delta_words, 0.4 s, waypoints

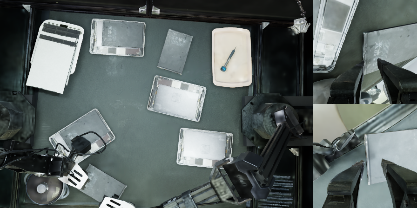R -92 812 -287, -31 95 -4, -81 -24 54, 26. L -216 814 -204, 27 90 -35, 82 -40 -42, 19. Camera 840, 6 100 7, 100 -6 0

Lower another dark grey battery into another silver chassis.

R right 3 down 11 away 2 tipaway 1 tipright 1 open 1 L left 5 down 10 away 2 tipaway 1 tipleft 2 close 1
